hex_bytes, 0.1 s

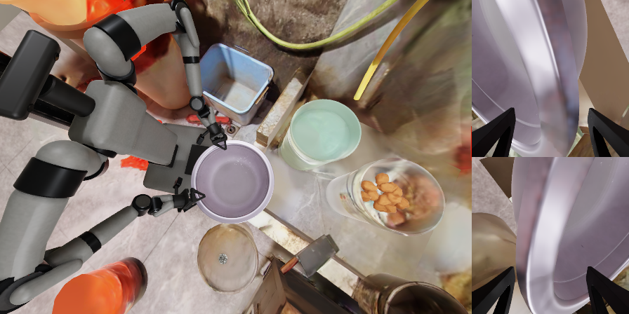R -261 742 -22, 61 79 5, 69 -56 47, 62. L -154 771 250, 36 74 -57, -21 66 72, 62. Camera 1063, -12 97 23, 99 12 0

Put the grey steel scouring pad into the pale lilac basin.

7F980D7AF8008008004D38037FD7B88008008004C4
